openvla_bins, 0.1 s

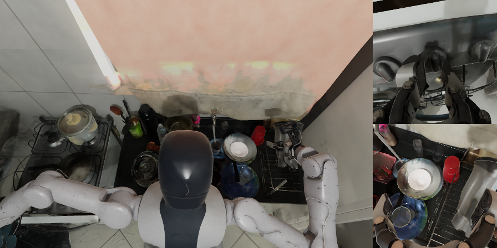R 453 71 997, -25 -36 90, 94 -29 15, 121. L -837 448 1094, -17 25 95, -98 -13 -14, 18. Camera 1280, -1 -52 -85

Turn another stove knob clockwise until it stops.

128 128 128 128 128 128 255 138 127 124 129 127 109 68
